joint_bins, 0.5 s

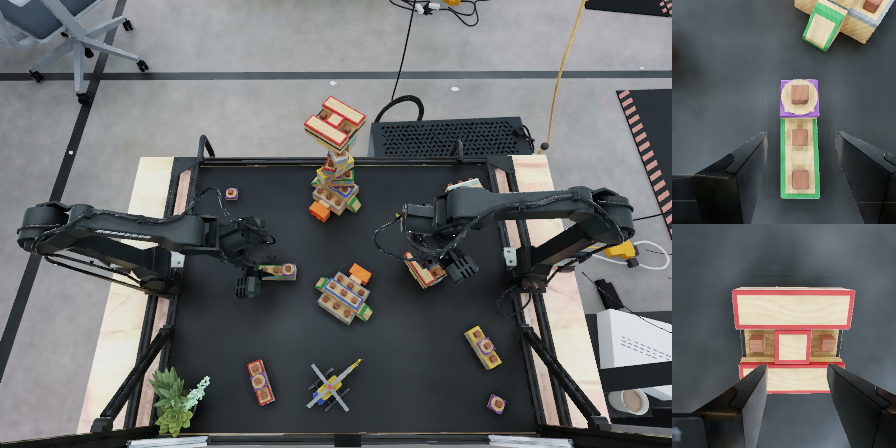R joints -7 84 64 -70 0 -37, 33 -219 114, 0 0 -100, 87 49 0, 38. L joints 6 65 32 -24 3 5, 18 182 74, 0 -54 -84, -100 1 -1, 45. Camera -295 17 1010, 41 0 -91, 0 -100 0

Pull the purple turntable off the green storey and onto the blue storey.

128 128 128 128 128 128 120 129 116 114 145 130 128 145
